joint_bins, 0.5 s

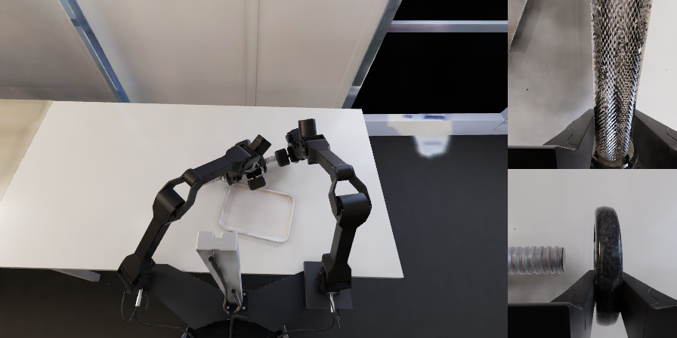R joints 10 113 76 -21 -2 -12, 476 -218 92, 51 12 -85, 35 -93 8, 11. L joints -43 136 110 -39 -12 -150, 431 -53 53, 45 -13 -88, 85 36 37, 21. Camera -125 -49 985, 50 -1 -86, 2 -100 2

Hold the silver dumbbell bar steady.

129 128 128 129 128 129 0 128 127 125 130 128 128 5
